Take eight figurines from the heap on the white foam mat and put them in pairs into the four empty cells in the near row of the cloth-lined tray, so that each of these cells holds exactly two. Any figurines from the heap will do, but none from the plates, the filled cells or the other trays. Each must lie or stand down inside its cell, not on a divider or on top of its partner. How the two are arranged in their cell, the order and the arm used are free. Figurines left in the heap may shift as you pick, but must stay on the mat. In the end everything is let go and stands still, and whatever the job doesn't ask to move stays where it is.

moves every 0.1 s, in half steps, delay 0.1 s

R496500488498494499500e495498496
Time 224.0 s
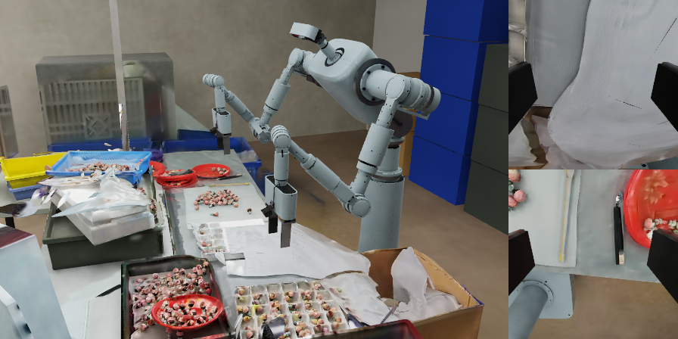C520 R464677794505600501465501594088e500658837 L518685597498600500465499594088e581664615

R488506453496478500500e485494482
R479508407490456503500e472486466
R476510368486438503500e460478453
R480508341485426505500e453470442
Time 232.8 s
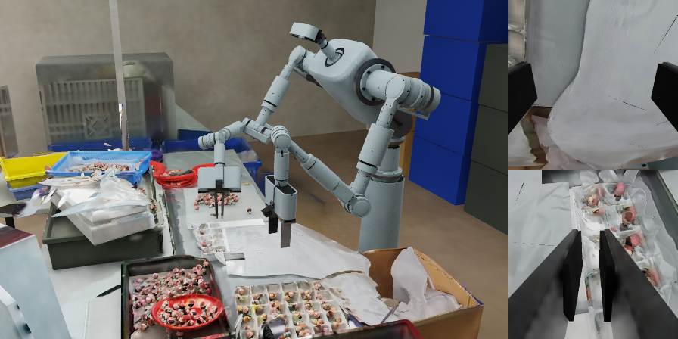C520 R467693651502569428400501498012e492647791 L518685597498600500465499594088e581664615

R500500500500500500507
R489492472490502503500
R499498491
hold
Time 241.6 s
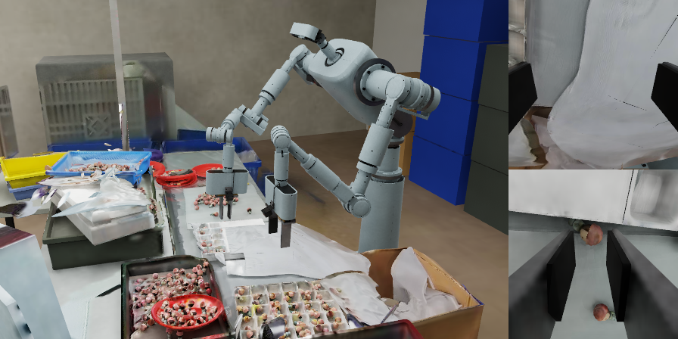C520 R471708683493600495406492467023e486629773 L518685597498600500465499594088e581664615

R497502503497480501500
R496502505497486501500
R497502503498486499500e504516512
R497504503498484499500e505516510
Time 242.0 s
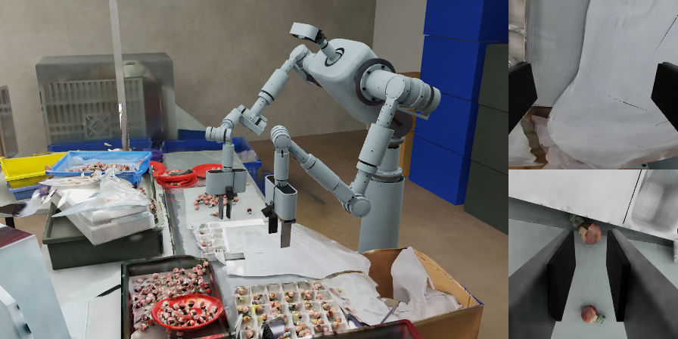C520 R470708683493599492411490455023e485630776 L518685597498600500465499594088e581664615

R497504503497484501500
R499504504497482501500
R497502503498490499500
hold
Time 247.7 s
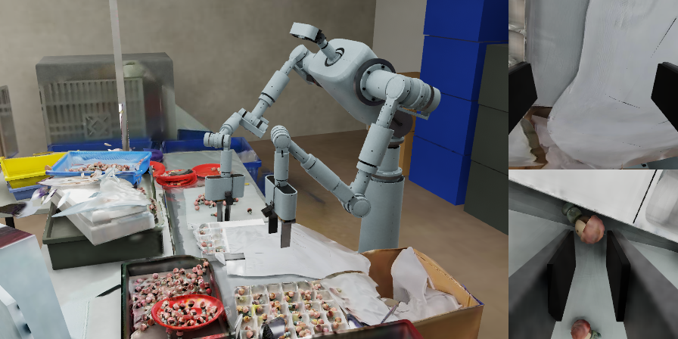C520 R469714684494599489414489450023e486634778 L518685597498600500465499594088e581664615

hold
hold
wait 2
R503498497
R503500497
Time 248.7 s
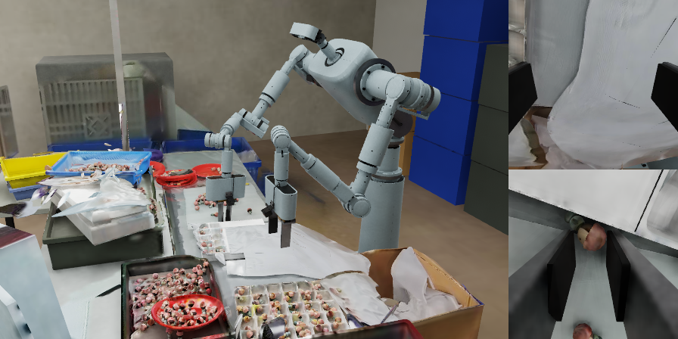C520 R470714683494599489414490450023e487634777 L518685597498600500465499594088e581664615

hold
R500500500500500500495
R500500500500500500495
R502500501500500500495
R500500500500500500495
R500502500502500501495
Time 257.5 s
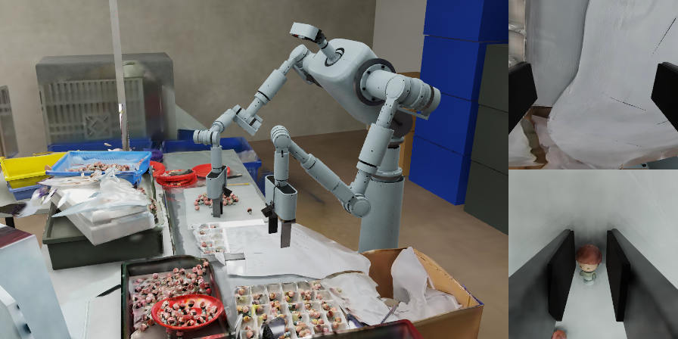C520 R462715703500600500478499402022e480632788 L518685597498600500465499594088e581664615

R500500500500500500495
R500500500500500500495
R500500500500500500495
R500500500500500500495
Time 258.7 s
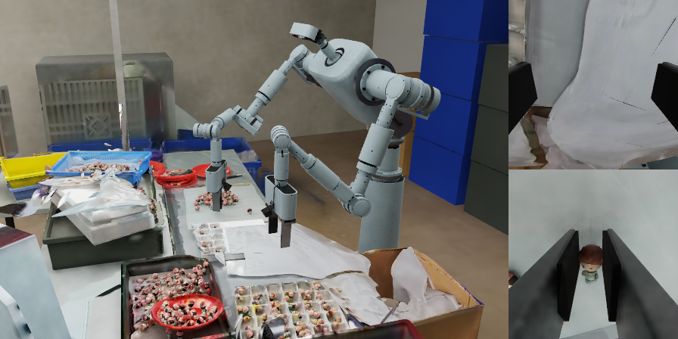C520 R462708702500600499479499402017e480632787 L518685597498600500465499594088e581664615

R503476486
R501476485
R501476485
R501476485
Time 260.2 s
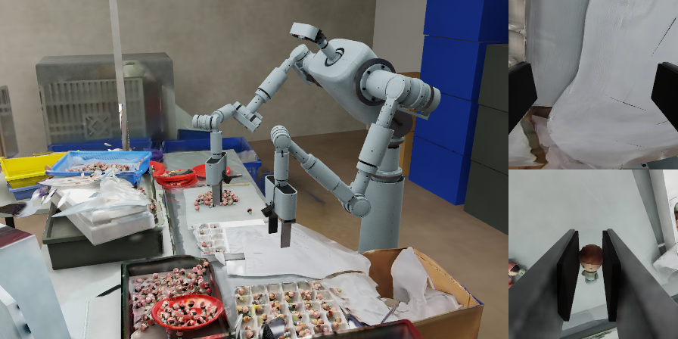C520 R463698695500600498476498403017e480628782 L518685597498600500465499594088e581664615

R515514435479532494500e514514492
R517512419474540490500e515518493
R519510407469548484500e518520492
R520506401466554481500e522524491
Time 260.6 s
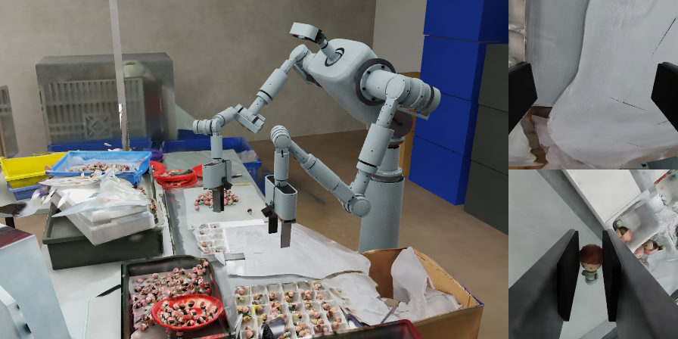C520 R466701679503598479450483415017e483631780 L518685597498600500465499594088e581664615

R518502400468556477500e524526492
R514496403467556473500e525524490
R511490406466556470500e524524492
R506486415469554469500e524522494
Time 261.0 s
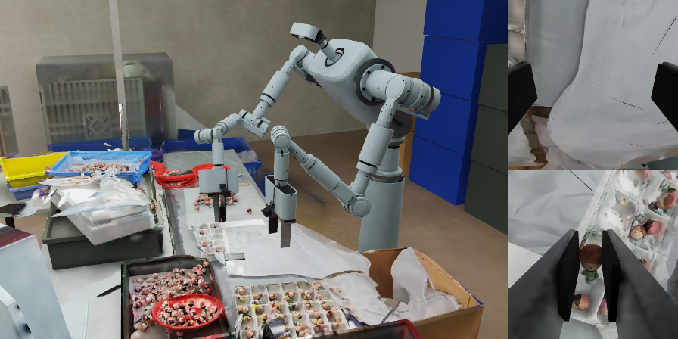C520 R468700657505588452416478451017e488636778 L518685597498600500465499594088e581664615

R502484426473548469500e522520491
R499484438477542470500e520516492
R496484452479534475500e517514495
R495488466485524482500e513512499
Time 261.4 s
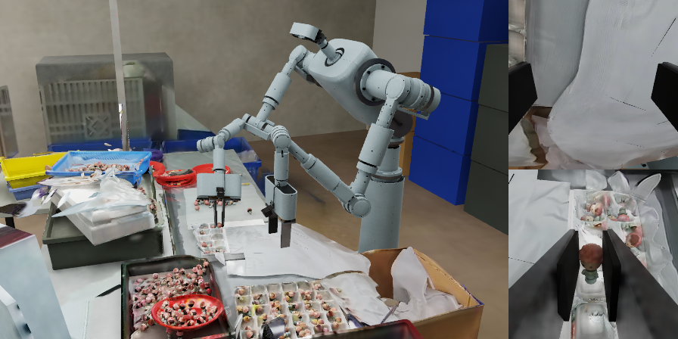C520 R468696642503575433401493488017e492640777 L518685597498600500465499594088e581664615

R498494482492514488500e507506498
R500496494497506497500e502504501
hold
hold
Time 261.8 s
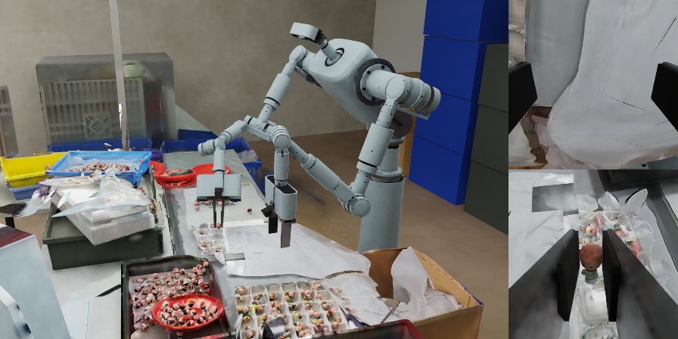C520 R468694638501570429400500498017e494641776 L518685597498600500465499594088e581664615

hold
hold
R502512488e502494490
R505538470498498499500e504478467
R502554460e504466455
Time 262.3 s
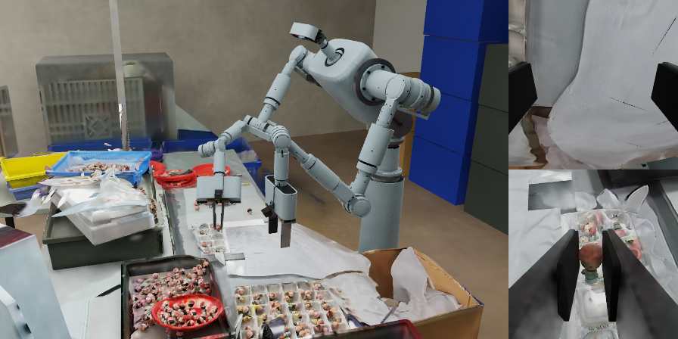C520 R468699635502570429400500497017e494639774 L518685597498600500465499594088e581664615

R496548475502502501500e504468459
R499518491e502486482
R501504498
hold
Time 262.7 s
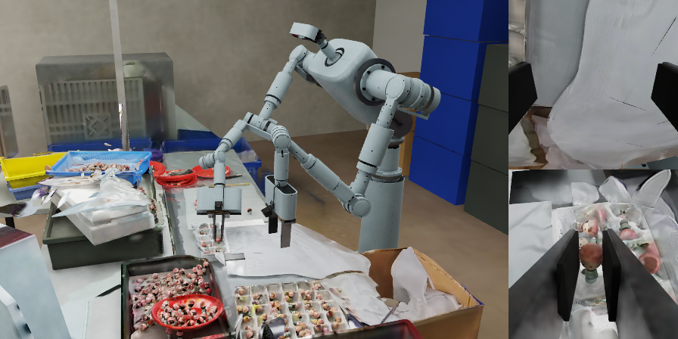C520 R468705632501570429400500498017e495636769 L518685597498600500465499594088e581664615

hold
hold
hold
R500500500500498500514
R500500500500500500506
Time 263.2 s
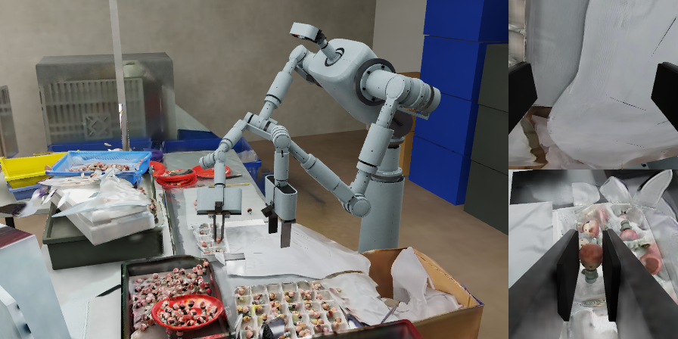C520 R468705631501570429400500498021e495636769 L518685597498600500465499594088e581664615

hold
hold
hold
hold
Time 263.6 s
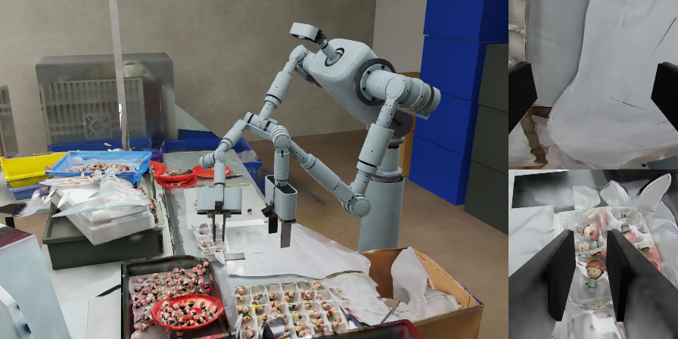C520 R468704631501570429400500498023e495636769 L518685597498600500465499594088e581664615

hold
R499486502
R499476504
R499474504
R499484502
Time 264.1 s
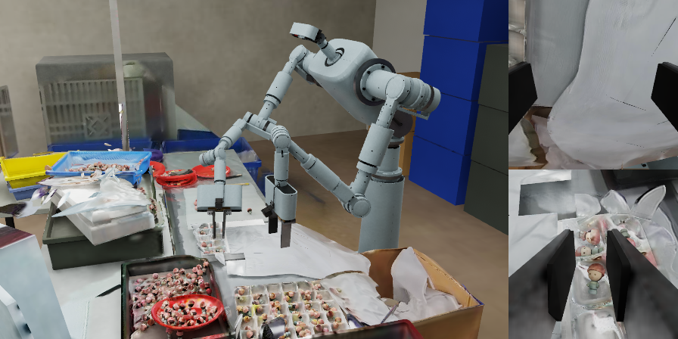C520 R468701631502570428400500498023e493636770 L518685597498600500465499594088e581664615

R499488508e485494512
R499484519e481500523
R501482522
R501484522
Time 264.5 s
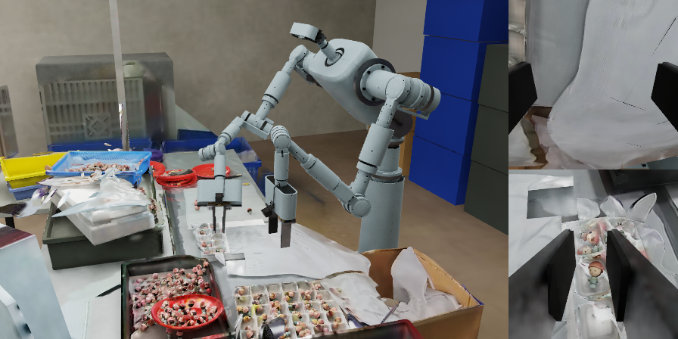C520 R468697633501570428400500498023e491635774 L518685597498600500465499594088e581664615

R499484519
R499484519
R499482521
R501482522
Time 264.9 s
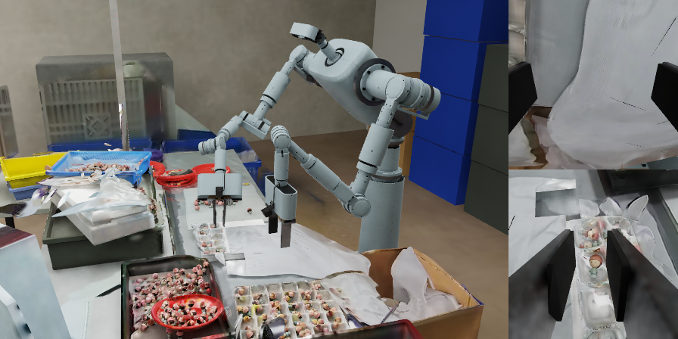C520 R468693638501570428400500498023e488637779 L518685597498600500465499594088e581664615

R501482520
R499484519e503512516
R498492510e507512505
hold
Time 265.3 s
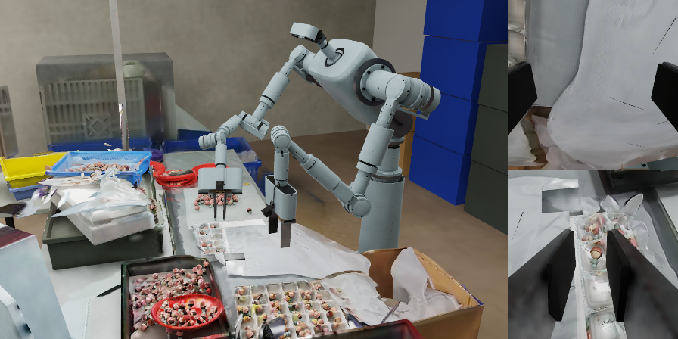C520 R469690642501570428400500498023e487638783 L518685597498600500465499594088e581664615

hold
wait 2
R491508518506498500500e493496506
R465526570518496502500e478492530
R436544634530494507500e459488564
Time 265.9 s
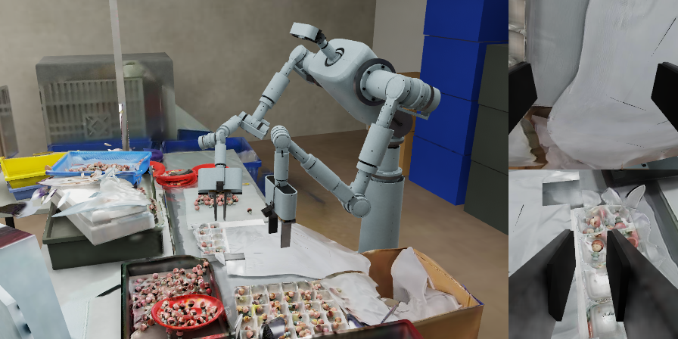C520 R468692646502573432400500496023e486638786 L518685597498600500465499594088e581664615

R412548685540492508500e448480588
R405542723547492507500e446472600
R412524734548494503500e452466602
R424506717544496501500e459462594
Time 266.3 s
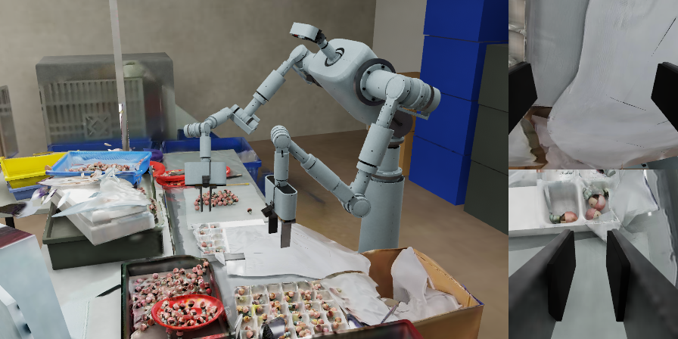C520 R451701688502591458401498489023e476634803 L518685597498600500465499594088e581664615

R446494676533496502500e470468576
R466492609521498501500e484480549
R487496540508500501500e494492517
R498498506
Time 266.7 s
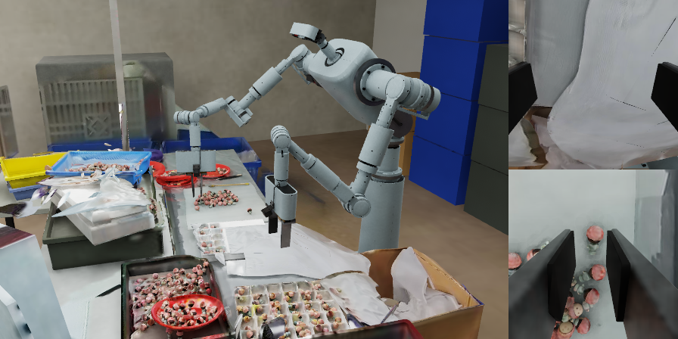C520 R441701720503598479401500487023e471628817 L518685597498600500465499594088e581664615

hold
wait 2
R502508494496498499500e499500504
R506528485491492497500e497496508
R505546481487488495500e493490512
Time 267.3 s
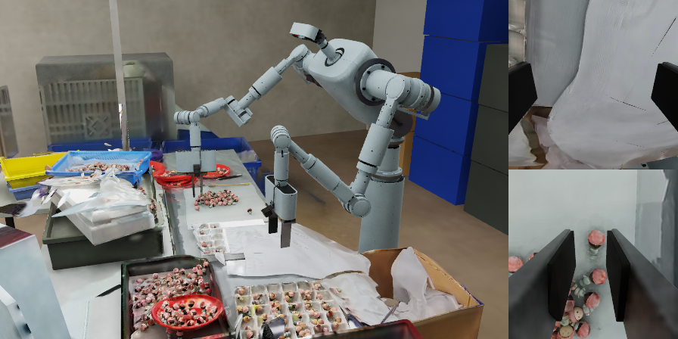C520 R441702718504597476401500485023e470628817 L518685597498600500465499594088e581664615

R498554482484490496500e493488514
R493552491487494500500e494490515
R492534499491498501500e497494509
R497514503e498498506
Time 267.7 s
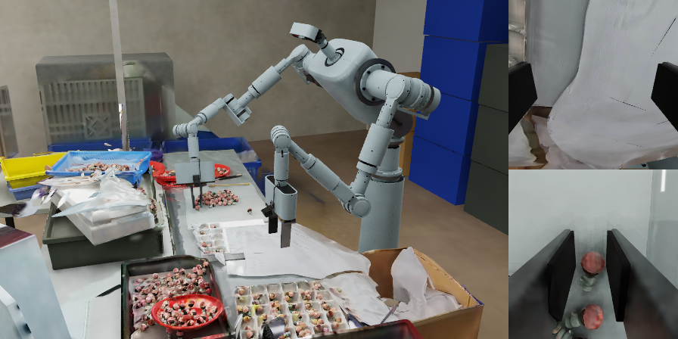C520 R441712714507594467402500479023e469626820 L518685597498600500465499594088e581664615

hold
hold
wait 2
R500500500502500501495
R500500500502500501495
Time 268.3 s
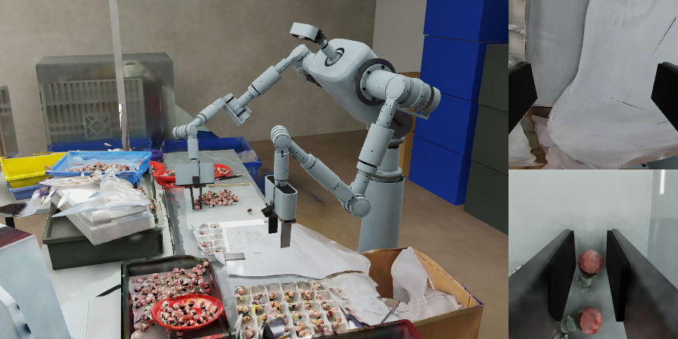C520 R441713715507594466402500479022e469626821 L518685597498600500465499594088e581664615

R500498500500500500495
R500500500500500500495
R500500500500500500495
R500500500500500500495
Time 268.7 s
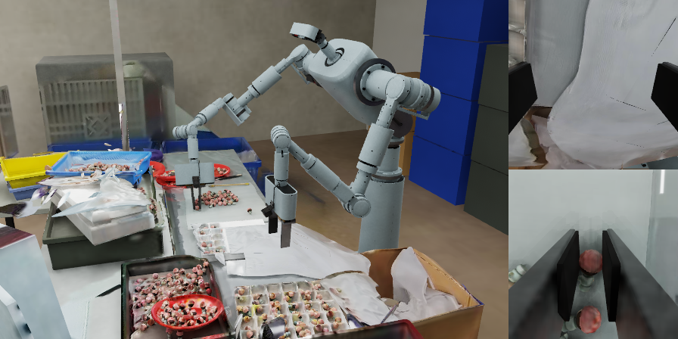C520 R440713715507594466402500479016e469625820 L518685597498600500465499594088e581664615

R500500500500500500495
R500488500500500500507
R500476500
R501472498e509516499
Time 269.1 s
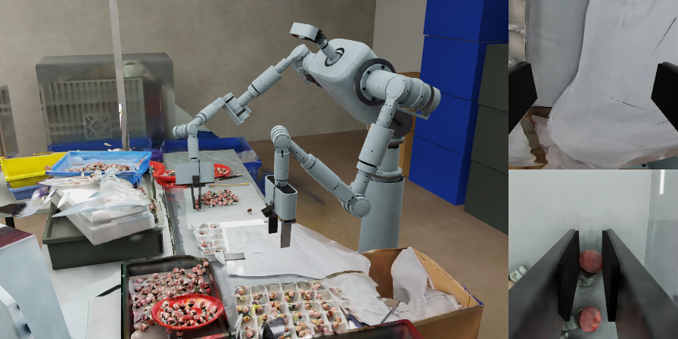C520 R441712714507594466402499478016e469625820 L518685597498600500465499594088e581664615

R499472497e514526497
R502472488
R505474487
R503474486e510514484
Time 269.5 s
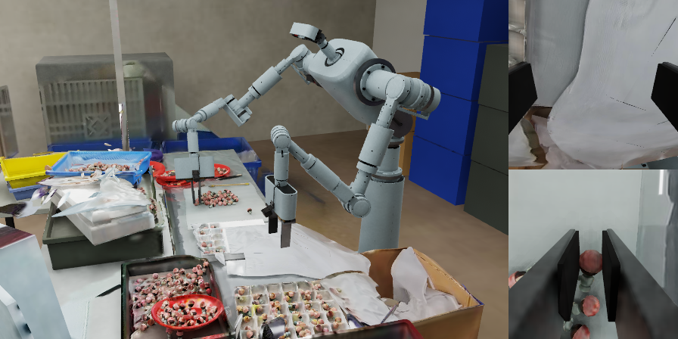C520 R441706714507594466402500479016e470627820 L518685597498600500465499594088e581664615

R504476484e513520483
R509476482
R507476488
R503488492
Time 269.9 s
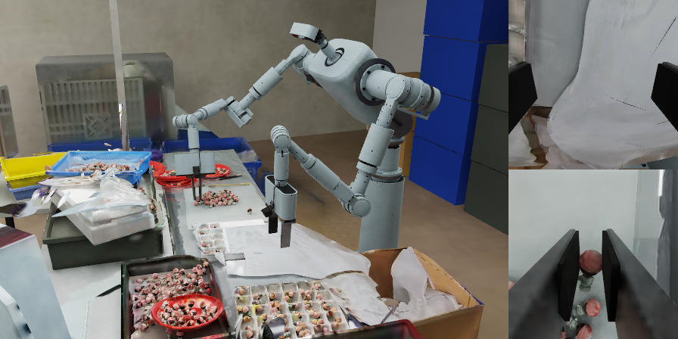C520 R442701711507594466402499479016e471629818 L518685597498600500465499594088e581664615

R499496497e504508495
R500500500e506508496
hold
hold
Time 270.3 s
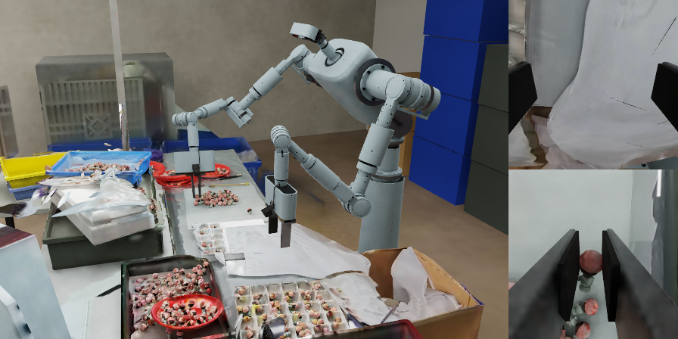C520 R441699710507594466402499479016e471629816 L518685597498600500465499594088e581664615

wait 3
R504502478496502499500e502504488
R516508423487506500500e513516458
R536512356477510500500e526528424
R559510306469512497500e540532397
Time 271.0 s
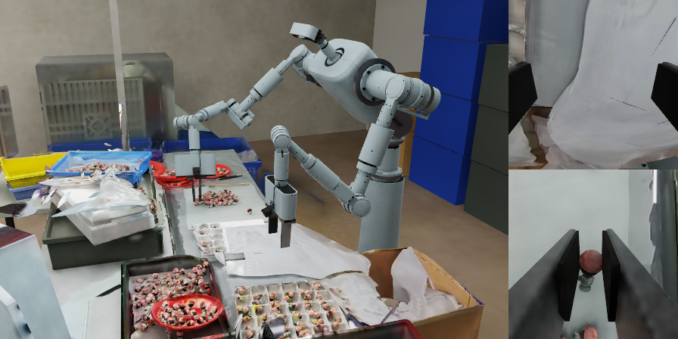C520 R443700699505591459402497482016e474631810 L518685597498600500465499594088e581664615

R579498286465514496500e552530383
R592482287463514495500e560526384
R593474311469512493500e560518394
R585470350475508493500e553508413
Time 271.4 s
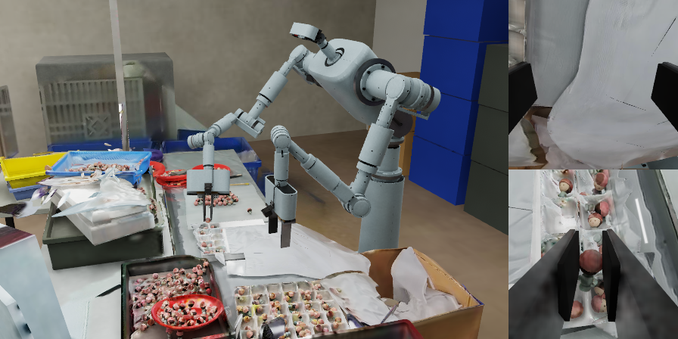C520 R459699654502577436400497494016e484637788 L518685597498600500465499594088e581664615

R554476411484504496500e533504450
R523490468494502498500e513502483
R504500495
hold
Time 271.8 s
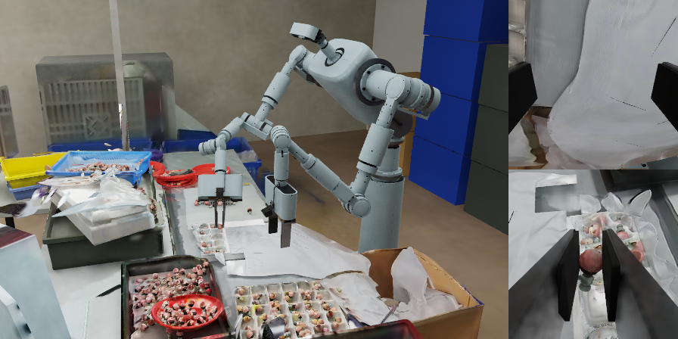C520 R469695638502570429400500497016e490638777 L518685597498600500465499594088e581664615

hold
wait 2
R493510489e509500486
R489534466497500501500e531498456
R503556452e547494436
